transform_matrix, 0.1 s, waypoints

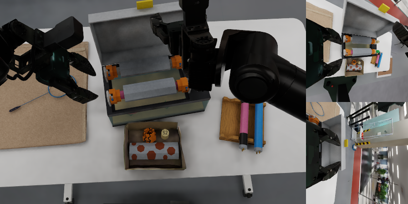R 630 -52 311, 89 13 -43, 15 -99 0, 66. L 483 157 204, 6 -50 -87, -99 -16 2, 63. Camera 152 5 824, 41 0 -91, -2 -100 -1
right matrix: 0.430 0.147 0.891 0.630 0.062 -0.989 0.134 -0.052 0.901 -0.002 -0.435 0.311; gripper: 0.066
left matrix: 0.146 -0.987 0.061 0.483 -0.853 -0.157 -0.497 0.157 0.500 0.020 -0.865 0.204; gripper: 0.063

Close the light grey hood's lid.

right matrix: 0.433 0.152 0.889 0.634 0.061 -0.988 0.139 -0.026 0.899 -0.006 -0.437 0.309; gripper: 0.067
left matrix: 0.148 -0.987 0.065 0.452 -0.858 -0.161 -0.488 0.198 0.492 0.016 -0.870 0.213; gripper: 0.065
